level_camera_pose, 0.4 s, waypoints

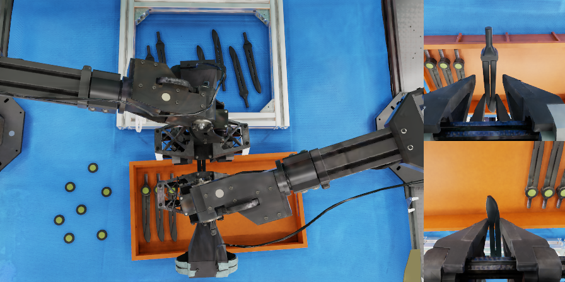R 15 691 44, 0 99 12, -100 1 -4, 12. L 11 674 103, 1 99 -15, 100 0 7, 31. Camera 787, 4 98 19, 100 -4 0
R504673261500599512400501496012 L503669276501599485600500507031

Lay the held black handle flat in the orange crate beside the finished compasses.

R504677260501599512400501496000 L496667276501599485600500506031
